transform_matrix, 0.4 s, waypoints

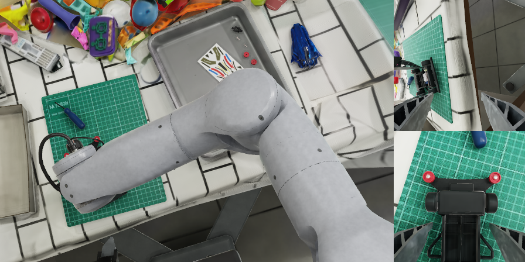R 323 144 18, 25 6 -97, 24 -97 0, 67. L 145 149 43, 73 -13 -67, -66 12 -74, 58. Camera 95 -18 1105, 22 -7 -97, -29 -96 0
right matrix: 0.939 0.238 0.250 0.323 0.231 -0.971 0.058 0.144 0.256 0.003 -0.967 0.018; gripper: 0.067
left matrix: -0.178 -0.659 0.731 0.145 -0.984 0.119 -0.132 0.149 0.000 -0.743 -0.669 0.043; gripper: 0.058

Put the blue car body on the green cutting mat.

right matrix: 0.938 0.240 0.249 0.322 0.233 -0.971 0.058 0.143 0.256 0.003 -0.967 0.043
left matrix: -0.178 -0.658 0.732 0.145 -0.984 0.120 -0.132 0.149 0.000 -0.744 -0.669 0.043
